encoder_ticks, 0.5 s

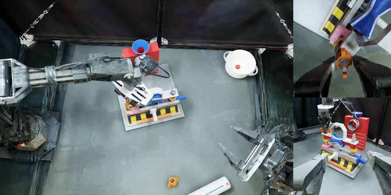R joints 61 -11 66 -84 97 143, -21 -210 220, 60 80 4, 80 -61 4, 59. L joints 17 9 4 0 76 -38, 108 95 150, 0 -1 -100, -60 -80 1, 25. Camera -180 24 943, 36 2 -93, 5 -100 0
2737,1918,2798,1087,3154,3680,59,2240,2151,2091,2048,2907,1621,25

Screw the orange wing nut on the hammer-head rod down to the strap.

2737,1918,2798,1087,3154,3680,60,2238,2150,2093,2048,2905,1667,0
